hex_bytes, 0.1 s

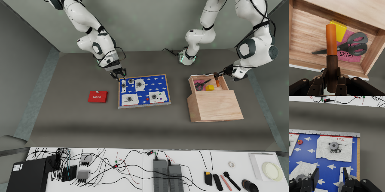R -229 745 414, 19 83 -53, -97 9 -21, 50. L 604 773 453, -17 97 18, -93 -10 -36, 22. Camera 1054, -4 94 33, 100 4 0

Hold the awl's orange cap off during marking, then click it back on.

8509677A37D276083970282077F899850883857FFF
